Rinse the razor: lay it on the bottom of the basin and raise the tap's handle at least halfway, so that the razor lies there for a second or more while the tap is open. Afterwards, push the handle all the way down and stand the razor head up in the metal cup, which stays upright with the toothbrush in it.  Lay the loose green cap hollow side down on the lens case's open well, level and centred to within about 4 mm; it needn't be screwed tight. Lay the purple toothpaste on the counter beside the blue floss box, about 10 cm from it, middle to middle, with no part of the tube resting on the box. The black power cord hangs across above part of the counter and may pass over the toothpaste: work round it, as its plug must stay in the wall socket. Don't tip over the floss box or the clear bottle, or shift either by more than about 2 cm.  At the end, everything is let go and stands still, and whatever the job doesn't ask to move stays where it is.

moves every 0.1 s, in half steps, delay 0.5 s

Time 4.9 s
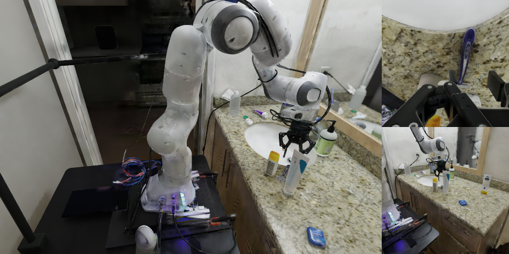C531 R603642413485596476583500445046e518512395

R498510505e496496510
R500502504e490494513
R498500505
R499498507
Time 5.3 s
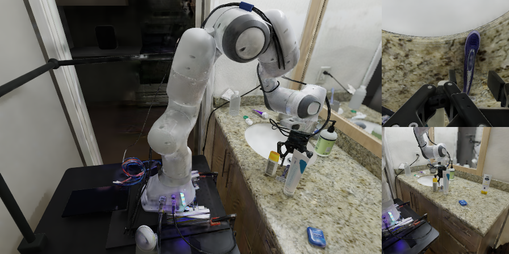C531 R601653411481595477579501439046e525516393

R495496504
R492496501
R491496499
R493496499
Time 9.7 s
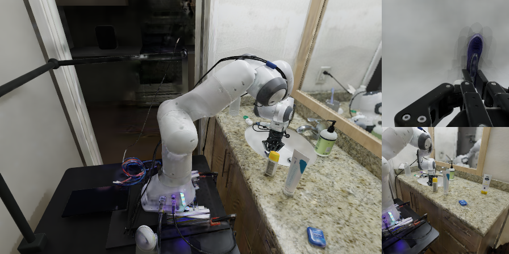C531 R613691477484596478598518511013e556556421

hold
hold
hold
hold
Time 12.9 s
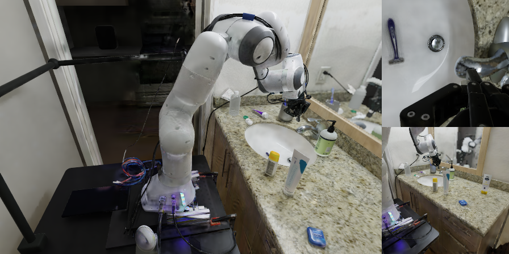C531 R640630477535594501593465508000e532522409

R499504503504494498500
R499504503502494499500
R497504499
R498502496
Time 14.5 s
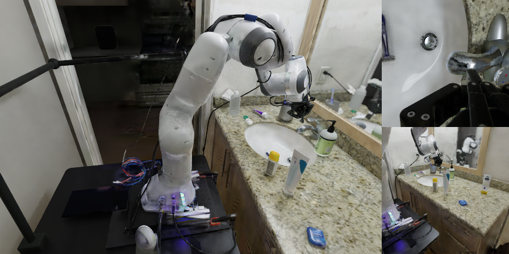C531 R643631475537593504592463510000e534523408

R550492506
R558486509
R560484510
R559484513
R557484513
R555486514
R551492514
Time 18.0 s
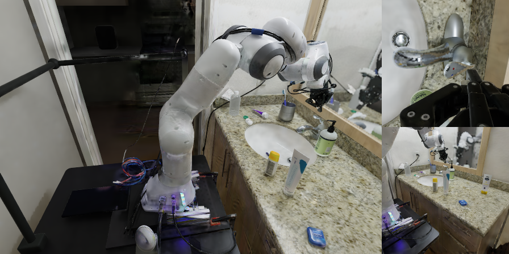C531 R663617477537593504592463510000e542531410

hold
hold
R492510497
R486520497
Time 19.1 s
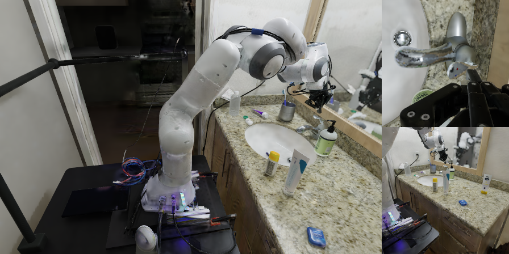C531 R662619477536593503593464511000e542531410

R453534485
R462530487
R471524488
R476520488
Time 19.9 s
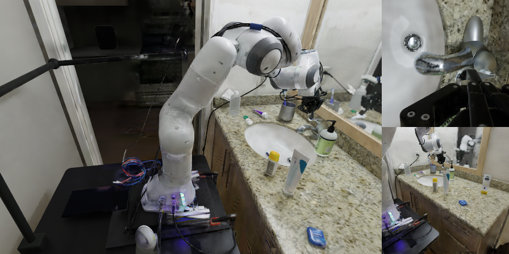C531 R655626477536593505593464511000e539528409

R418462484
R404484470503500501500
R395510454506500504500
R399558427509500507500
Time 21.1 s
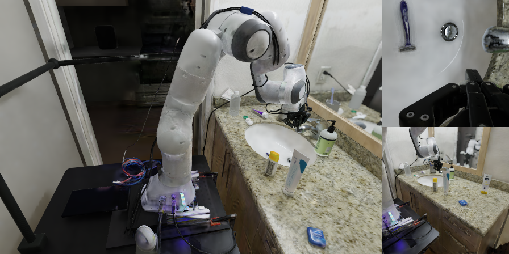C531 R632640462531595507595468508007e529519403

R490640560544490534500
R509612563534494521500
R519590568524496512500
R526562565517498504500
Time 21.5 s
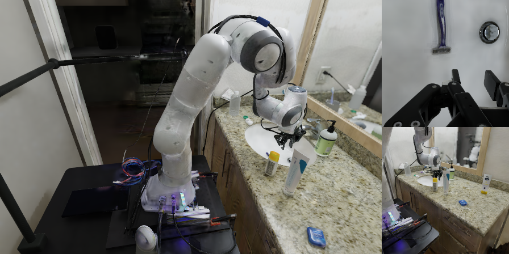C531 R618665457511597522599487507039e539527395

R528542558510498498500
R531520544507498495500
R500500500500500500500
hold
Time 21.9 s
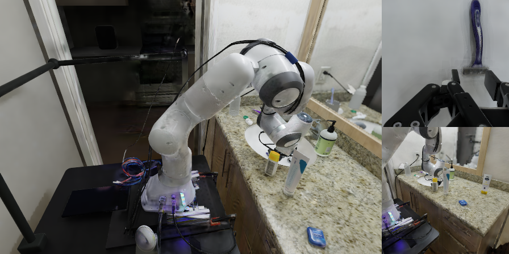C531 R612686461496593536600501509039e552542387

hold
hold
R500494500
R503488501
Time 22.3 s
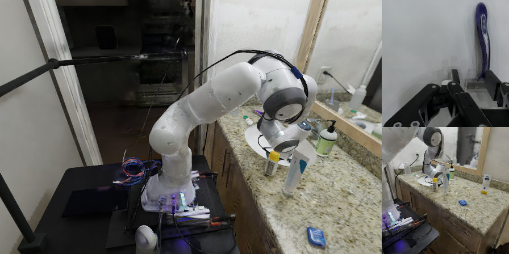C531 R613690465495592539600502509039e556549387

R510486509502498499500
R519484516
R527492524504496498500
R534500531506494498500
R533506532504494498500
R527514530504494498500
R523512525504494498500
R522508517504494498500
R524502512
R523498510
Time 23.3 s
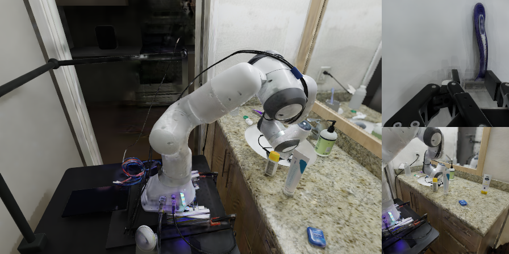C531 R614690466495592539600501509039e557549387

R523496510
R523496510
R519496510
R511498511
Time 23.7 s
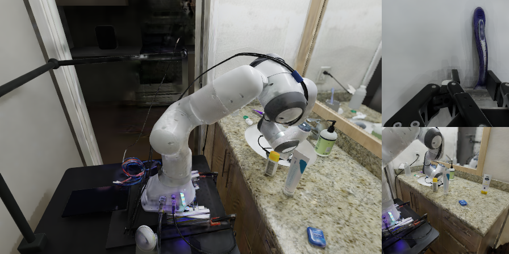C531 R614692468494592540599502510039e558551388

R504498509
R499498507
R497498503
hold
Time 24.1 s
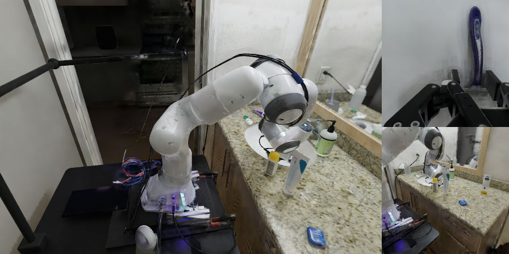C531 R616692468495591540599501511039e558552388

hold
hold
hold
R499500498498502501461
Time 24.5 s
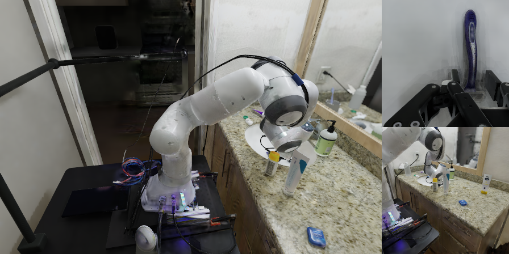C531 R617692469495591541599500512039e558553388

R499500498498502501461
R499500498498502501464
R499500498498502501474
R499488498500502500483
R499478498500502500490
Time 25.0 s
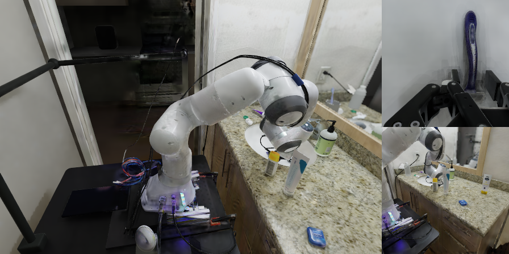C531 R617692469495591541599500512036e558553388

R492452507497498497490
R485426517493494494490
R470400532489488489490
R455382544483482485490
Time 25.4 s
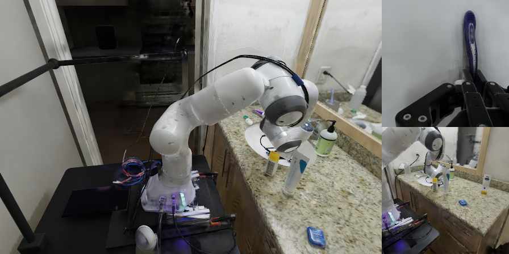C531 R617692469495591541599500512011e558553388

R455374553476476479490
R461370559470470475490
R480366558466464469490
R503366555463460463490e407406594
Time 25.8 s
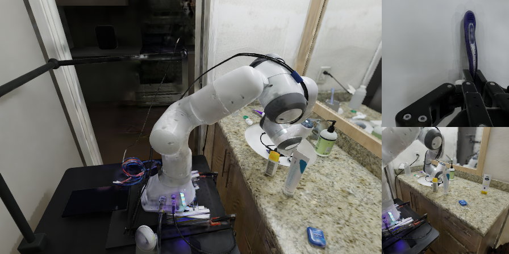C531 R617685473496591541599498515011e556549390

R529368551459454458490e413424589
R550368553458452455490
R564366560457448453490
R568366565459446452490
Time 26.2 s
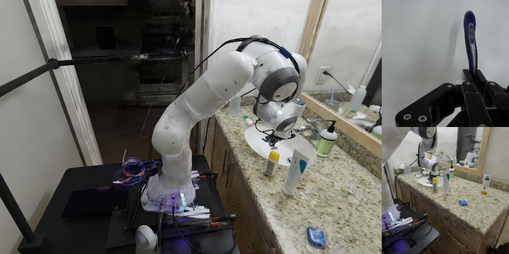C531 R613668485500595531594490532011e548536399

R572368570459442452490
R573368574457438453490
R575366577455436454490
R575364584455434454490
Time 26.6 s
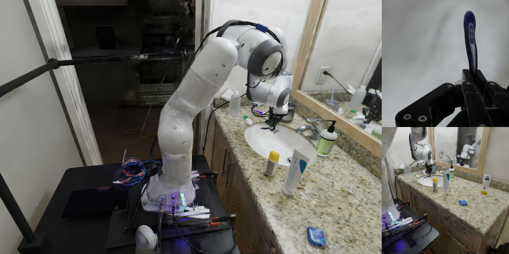C531 R617648495515598513579480558011e538527411

R577364587452432451490
R579368593451428449490
R570396582456436455490
R562424572461446464490
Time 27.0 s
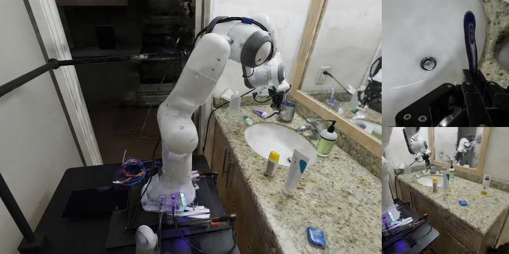C531 R626628506538593501553478582011e532525419

R545464546474464478490
R531490528483480490490
R518506517490488497490
R512510513494492500490
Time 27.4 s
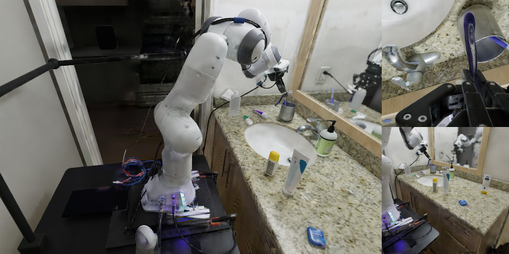C531 R636605518562578497517489598011e530525424

R507510512496494500490
R506510510496494500490
R504508509
R503506507
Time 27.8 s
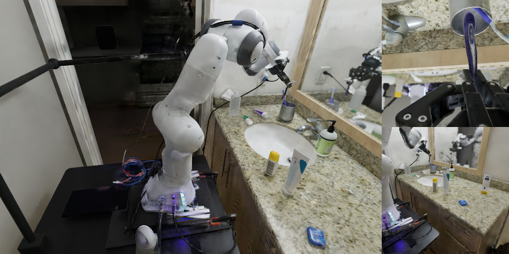C531 R641599522569572498505498600011e530527427

R502502504
hold
hold
hold
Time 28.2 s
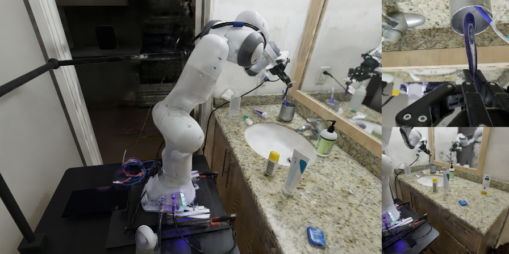C531 R641600523569572498503500600011e531528428

hold
hold
R509502501
R520504501
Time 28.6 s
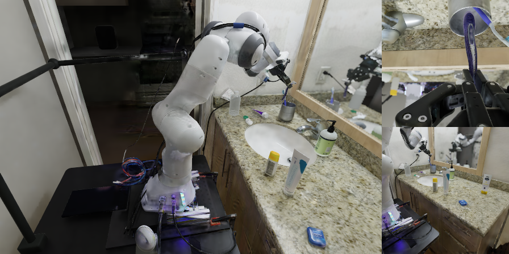C531 R642601524569572498502501600011e532529429

R546510501
R571516504
R571520505
R564520508
R541516511
R524508512
R511512511
R506518509
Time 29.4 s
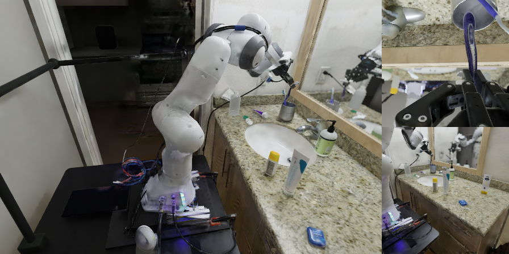C531 R647601523570572498502501600011e533531429

R501542508
R500562506
R496578506
R491588504
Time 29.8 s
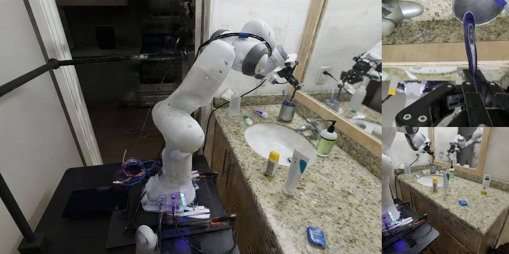C531 R653604523570572497502501600011e537536431

R486588502504502500490
R483584500506504500490
R485572500506504500490
R486564497506504500490
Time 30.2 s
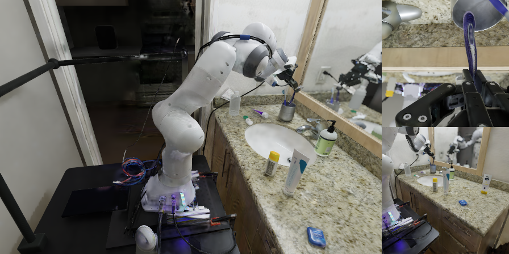C531 R654610524569572498501502600011e539538432

R490548497504502500490
R490536497504502500490
R492520497505502502490
R492510497506504500490
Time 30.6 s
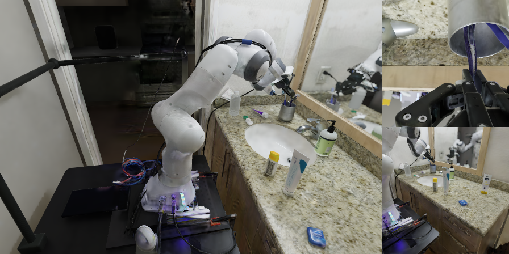C531 R653623524569572498500502600011e541542434

R492504497506504500490
R492502497506504500490
R492504497504504500490
R492504497504502500490
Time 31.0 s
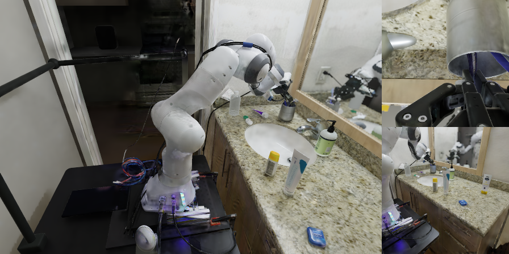C531 R652629524569572498500503600011e541544435

R492504497
R494502496
R495498493
R496496495
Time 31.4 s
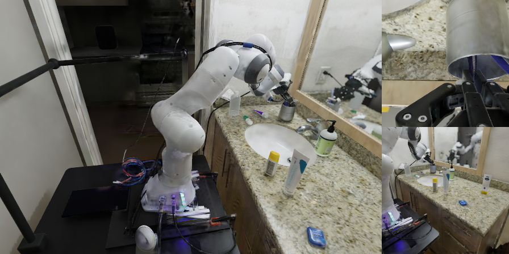C531 R652629524569572498501502600011e542544435

R496494495
R498494496
R498494496
hold
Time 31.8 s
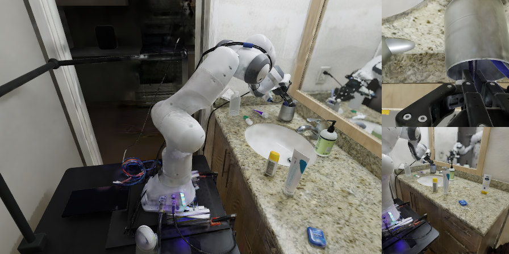C531 R652631525569572499501500600011e542544435

hold
hold
hold
hold
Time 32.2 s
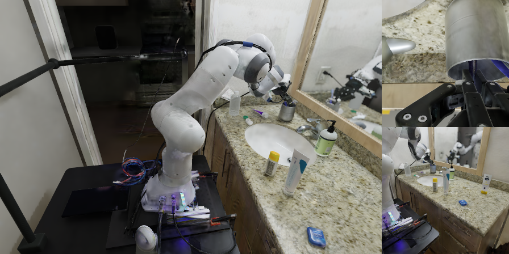C531 R651630524569572499501500600011e541543435

hold
hold
hold
hold
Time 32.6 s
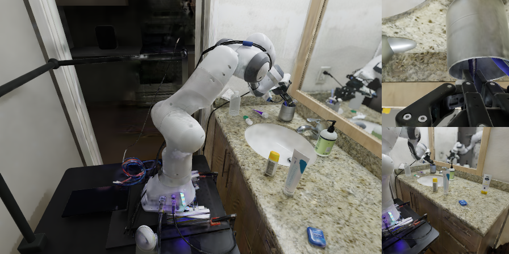C531 R651629524569572499501500600011e541543435

R499502503501500502514
R499500503501500502512
R497496503501500502512
R493490503
R484472502
R477458501
R464440497
R455430495
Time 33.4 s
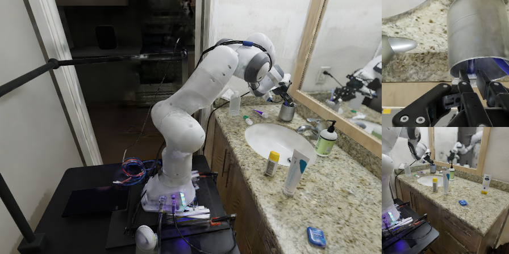C531 R651629524569572499501500600023e541543434

R449438480494492517500
R448450467491480532500
R437480461484454541500
R428506462483430544500
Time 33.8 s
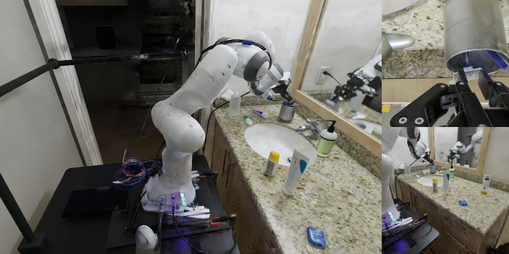C531 R650626525570571500501499600023e540541434

R404538481482402535520
R382560496483384526520
R369572506483376518519
R398554505489408511509
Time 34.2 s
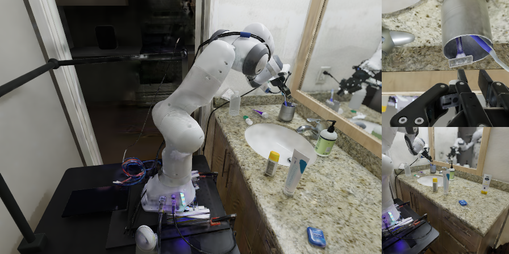C531 R643616524562579505493500600023e538534428

R399552511491404510500
R395552517495396509500
R378560524498378512500e554544437
R366562522513378510500e563558416
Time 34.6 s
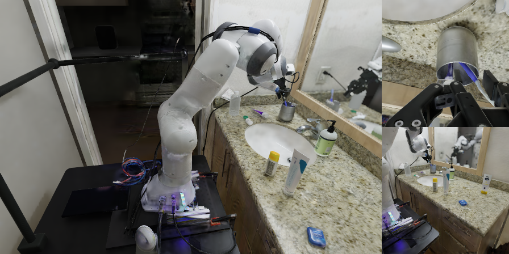C531 R632621523543588521450503587038e539530418

R358558517527382508500
R379544515533406506500
R408526514535430505500
R452508515528458504500
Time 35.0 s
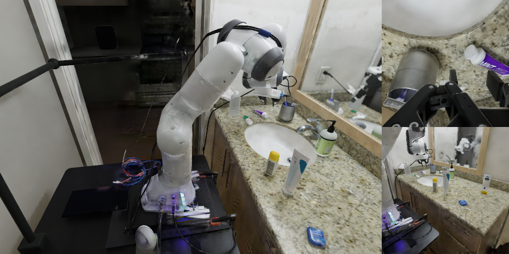C531 R612631524522592533410505544044e543532407

R481496516519478503500
R500488517513490501500
R509486516508494499500
R512486513506496500500
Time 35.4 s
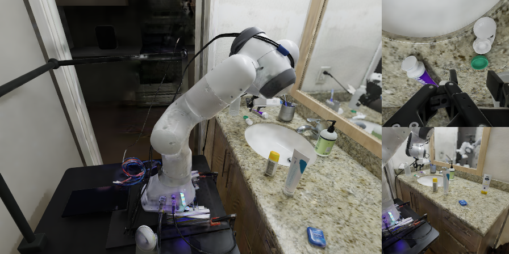C531 R592641524497589546400500494044e550538397

R515488509
R516490507
R515494505
R510498504
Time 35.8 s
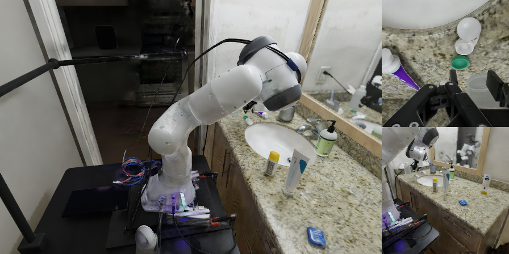C531 R588642525492586550401499486044e553543392

R504500505
hold
hold
hold
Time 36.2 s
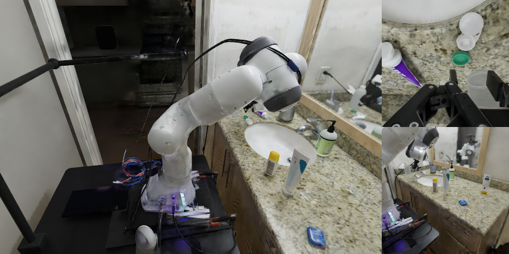C531 R588640525492585552401500484044e554544391

hold
hold
R498504501502500499500
R499508503504500500500
